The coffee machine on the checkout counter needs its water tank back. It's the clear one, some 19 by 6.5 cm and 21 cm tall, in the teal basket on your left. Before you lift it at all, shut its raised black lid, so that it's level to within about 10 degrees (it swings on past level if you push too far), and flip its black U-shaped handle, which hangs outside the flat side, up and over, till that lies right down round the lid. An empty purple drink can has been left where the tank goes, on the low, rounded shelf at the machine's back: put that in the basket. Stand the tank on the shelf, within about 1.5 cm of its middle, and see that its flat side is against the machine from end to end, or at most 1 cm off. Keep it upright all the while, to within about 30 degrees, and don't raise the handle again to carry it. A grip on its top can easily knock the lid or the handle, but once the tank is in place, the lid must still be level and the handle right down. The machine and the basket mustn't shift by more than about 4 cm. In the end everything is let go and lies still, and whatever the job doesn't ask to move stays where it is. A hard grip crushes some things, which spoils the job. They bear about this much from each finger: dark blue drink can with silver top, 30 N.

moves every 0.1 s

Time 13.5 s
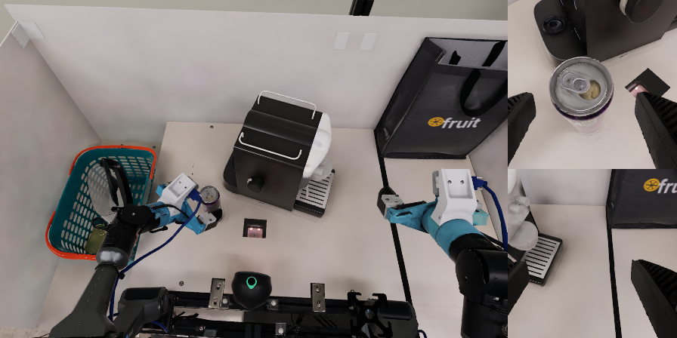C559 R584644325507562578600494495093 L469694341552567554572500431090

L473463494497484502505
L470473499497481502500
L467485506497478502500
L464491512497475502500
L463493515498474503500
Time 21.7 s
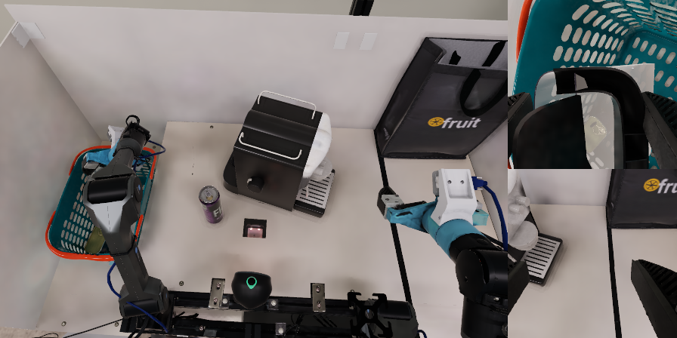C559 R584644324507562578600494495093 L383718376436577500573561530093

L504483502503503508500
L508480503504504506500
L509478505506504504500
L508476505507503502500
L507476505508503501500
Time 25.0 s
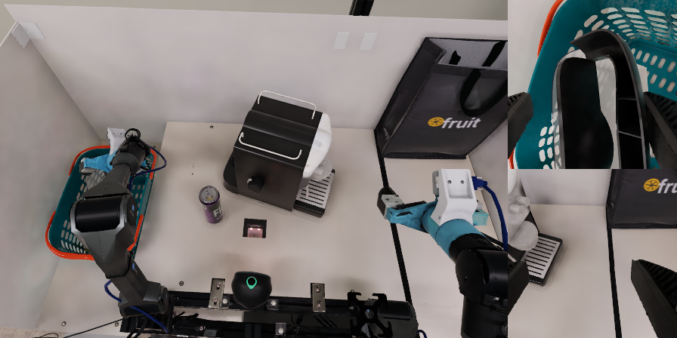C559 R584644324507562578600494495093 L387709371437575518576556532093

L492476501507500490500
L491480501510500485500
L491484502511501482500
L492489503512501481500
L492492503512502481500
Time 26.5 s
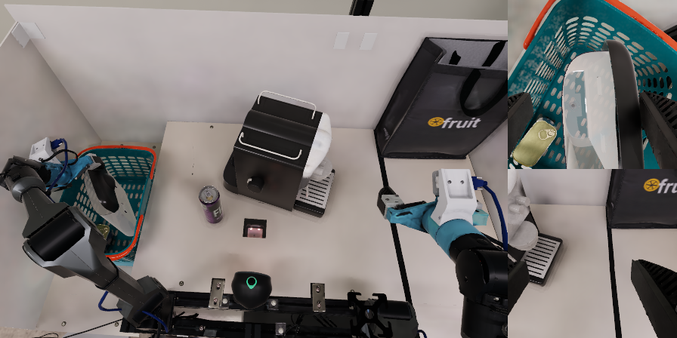C559 R584644324507562578600494495093 L376704366504587549587473541093

L488503501503501497500
L489504501
L489505500
L489506500500500501500
L490505500
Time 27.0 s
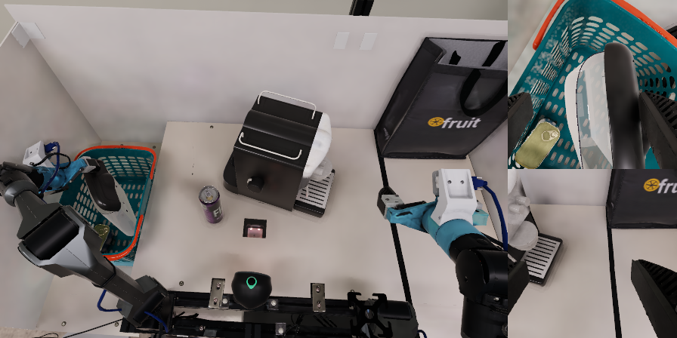C559 R584644324507562578600494495093 L373705365506587550587471540093

L491504501
L490504501500500502500
L491504502
L492503503
L493503503
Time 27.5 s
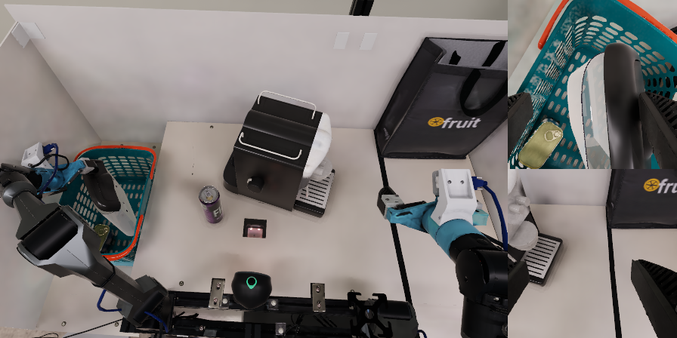C559 R584644324507562578600494495093 L372706364506587550587471540093

L494503503
L494503503
L494502504
L494502503
L496501502
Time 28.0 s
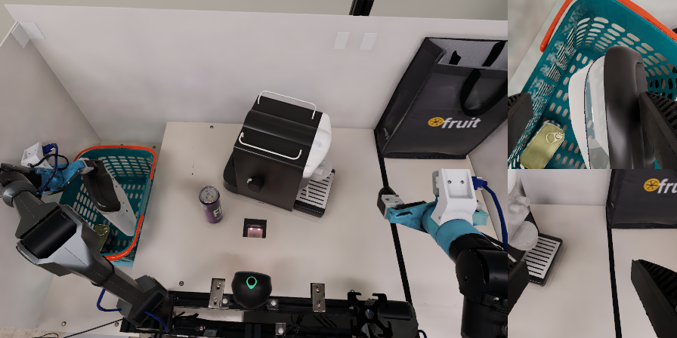C559 R584644324507562578600494495093 L371707365506587550587471540093

L497500502
hold
hold
hold
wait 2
L503495500500496501500
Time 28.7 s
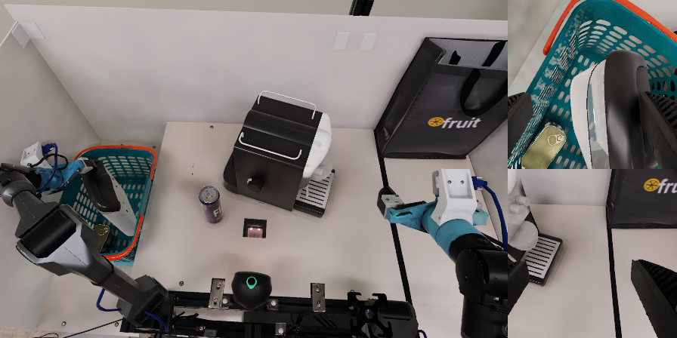C559 R584644324507562578600494495093 L370707365504587550587472540093

L506491500501493502500
L510482502502490504495
L517473505503490505495
L521472508504493506490
L521474509505496506490
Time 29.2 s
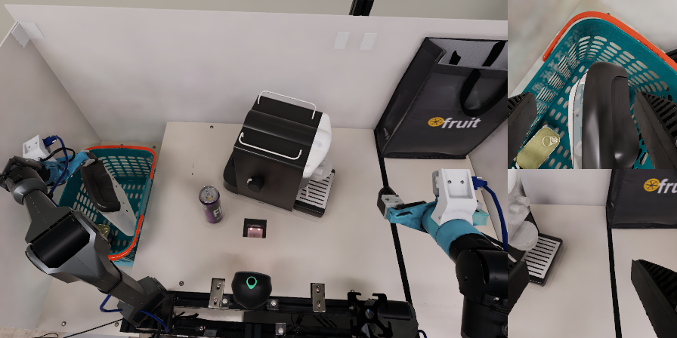C559 R584644324507562578600494495093 L374698367492584553585478549084

L520483509504497505490
L520491509504498504490
L517498506503498502490
L513502504503498501490
L505508499502499501490
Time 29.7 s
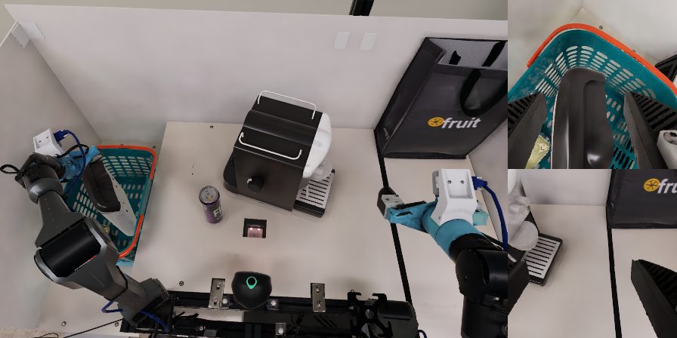C559 R584644324507562578600494495093 L379696370486581557585480549066

L499513496501499500490
L496516494501500499490
L494517493500500499490
L496514494500500498490
L498513495500500498490
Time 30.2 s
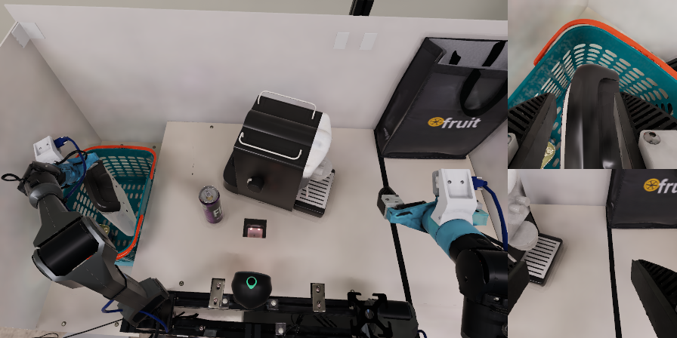C559 R584644324507562578600494495093 L376700369485580558585481549048

L499513495500500498490
L500511496500499498490
L500511496500499498490
L501511497500499498490
L502510497500500498490
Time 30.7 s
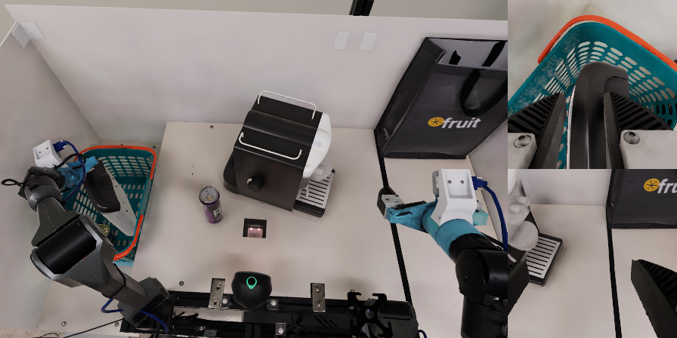C559 R584644324507562578600494495093 L375703368484580558585481549031

L502510497500500498490
L501511497500500498490
L501511497500499498490
L501512497500499498492
L502510497500499498495
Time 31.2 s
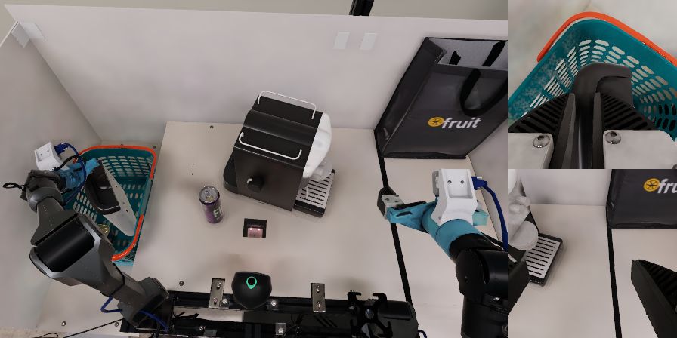C559 R584644324507562578600494495093 L374706368485580558585481549014

L503509497
L503507497
L503506497
L504506497
L504506497
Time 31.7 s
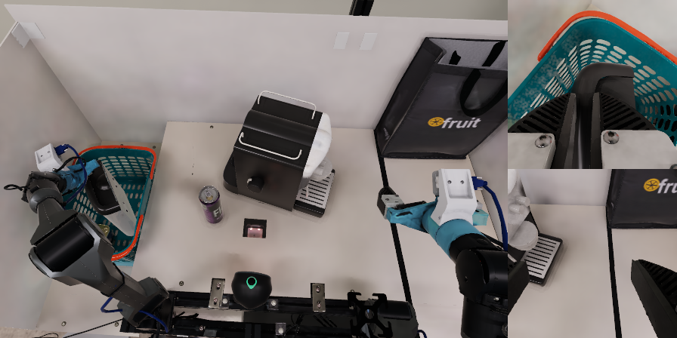C559 R584644324507562578600494495093 L374706368484579559585481549013

L504505498
L503504498
L503502499
L503502499
L503502500
L503501500
L502501500
L502501500
L502501500
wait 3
L499499498
L497497497499500499500
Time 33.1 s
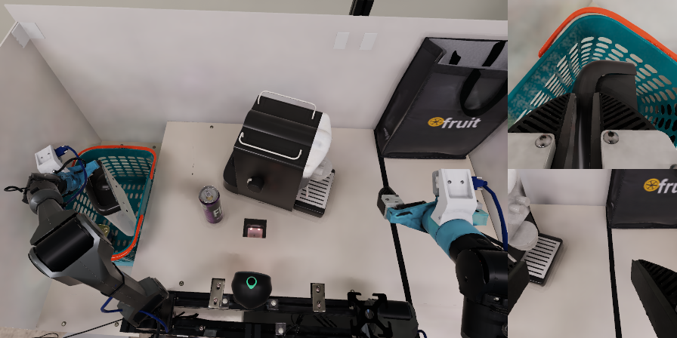C559 R584644324507562578600494495093 L374707367485580558584480550013

L496500497
L495502498
L495503499
L495503501
L495503501
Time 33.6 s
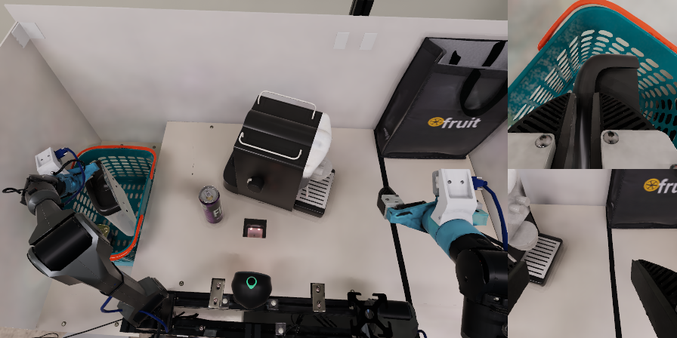C559 R584644324507562578600494495093 L374709366487581557584479549013

L495505501
L495504501
L495504501
L495504500
L495504500
L495504500
L495504500
L495504500
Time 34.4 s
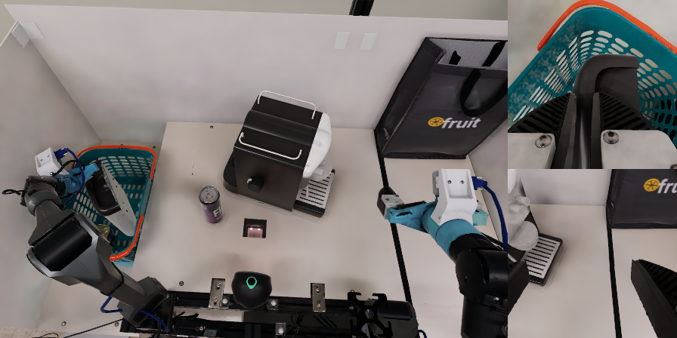C559 R584644324507562578600494495093 L374709366487580558585478549013

L495504500
L498499500500500500500
L501494500
L501489500
L501484500
L502480498500500500514
L504476497500501502514
L510474491500500507534
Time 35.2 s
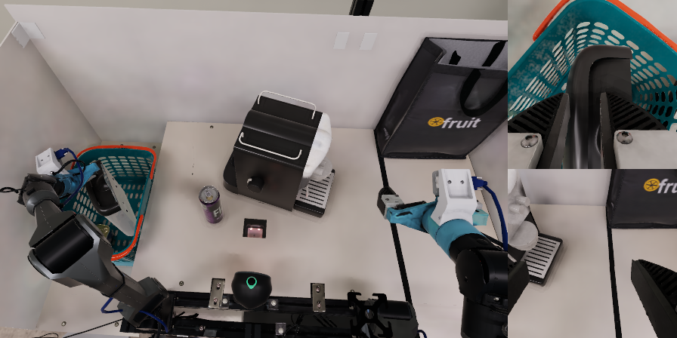C559 R584644324507562578600494495093 L377707364490582556584477549031

L512473486501499513527
L510479489501499511515
L508484490501499512528
L507485490501499512527
L507485490501499512515
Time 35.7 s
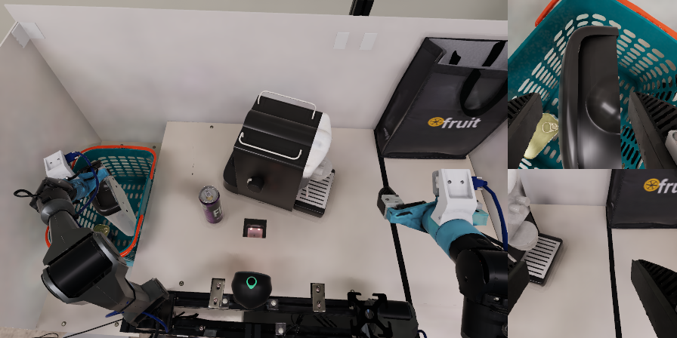C559 R584644324507562578600494495093 L384703358481582554586487549077

L505485492502499511500
L501486496502499510500
L499486498502499509516
L499486498503499508516
L500485498503499508509
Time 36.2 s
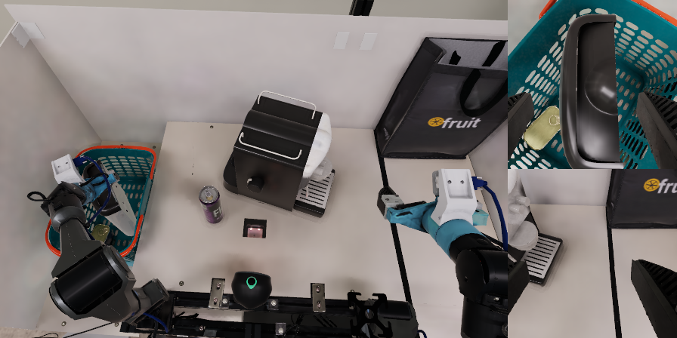C559 R584644324507562578600494495093 L387702354475581553587494550092

L500485498503499508500
L500485498503499508500
L498486500503499507500
L497486502503499506500
L496487504503499505500
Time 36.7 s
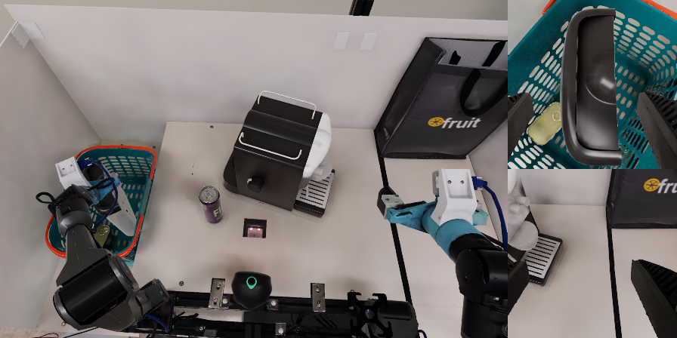C559 R584644324507562578600494495093 L388702352471580552586498550092

L495487504504500504500
L495487504504500504500
L495487504504500504500
L496489504503500503500
L496492503502500502500
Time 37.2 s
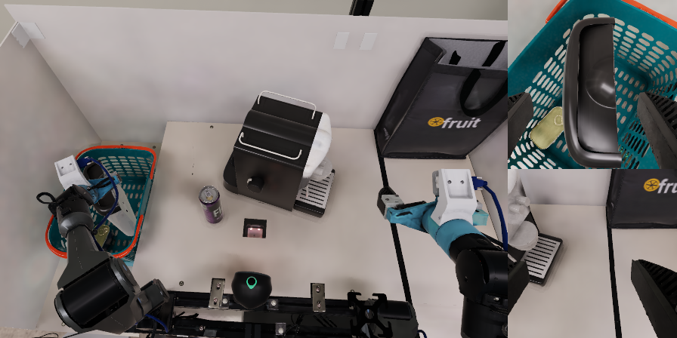C559 R584644324507562578600494495093 L388700353469578554586499550092

L497495502
L498496502
L499496502
L499497501
L499498501
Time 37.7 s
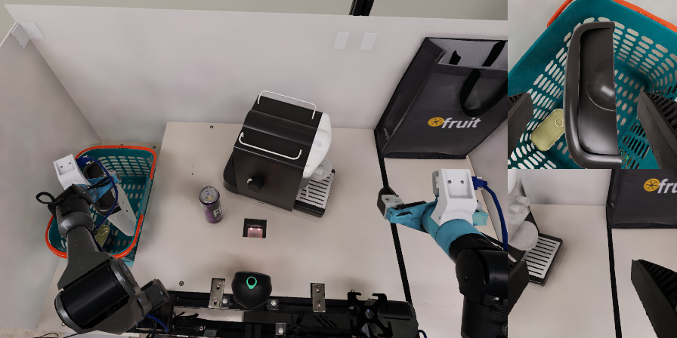C559 R584644324507562578600494495093 L387699353469577555586499550092

hold
hold
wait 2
L496503502
L491505504
L485507507
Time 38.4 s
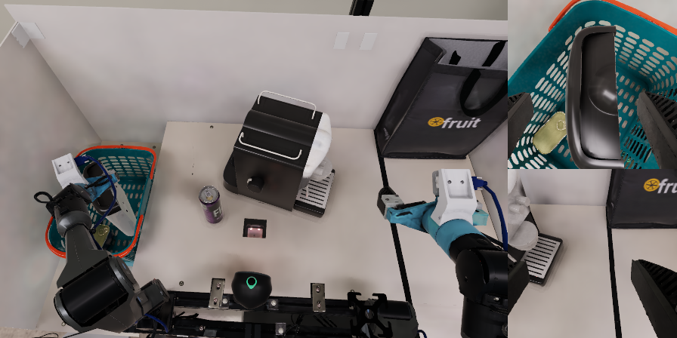C559 R584644324507562578600494495093 L386699354468577555587500550092

L482509508
L483509508
L487508506
L490509505
L492509504
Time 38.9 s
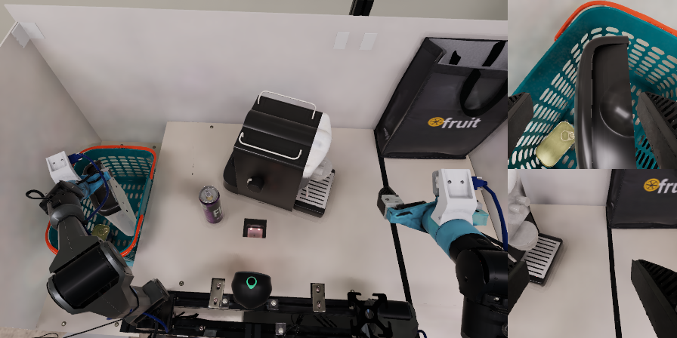C559 R584644324507562578600494495093 L380701357468577556587500550092

L493509504
L495508503500500500500
L496509502
L498510501
L499510500
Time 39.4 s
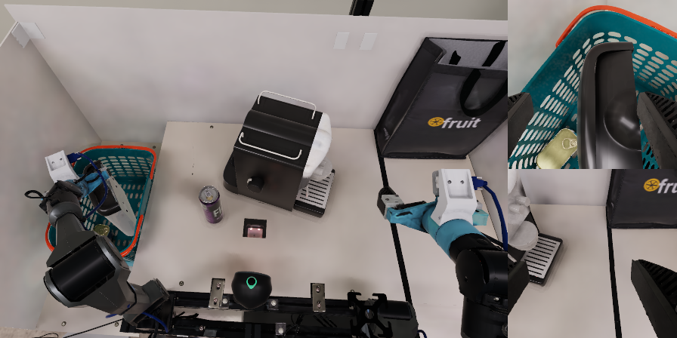C559 R584644324507562578600494495093 L378702359468576557587500549092

L501511499
L502511497
L503510497
L503510497
L503509497
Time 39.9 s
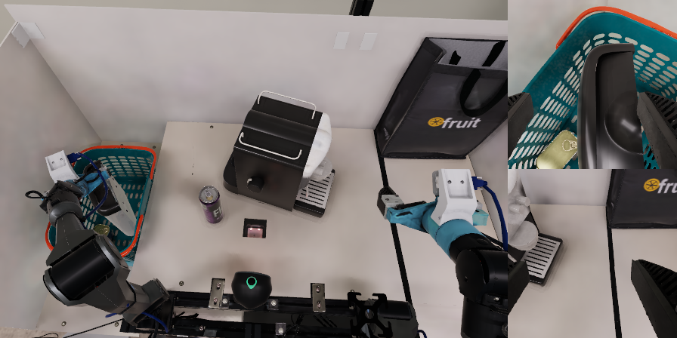C559 R584644324507562578600494495093 L378703359467575557587500549092

L503509497
L503508497
L502505498
L500502499
hold
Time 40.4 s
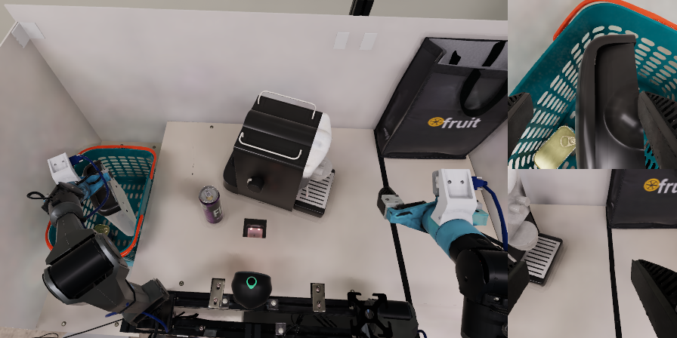C559 R584644324507562578600494495093 L378705359468577556587500550092

hold
hold
hold
L500501500
hold
L500502500
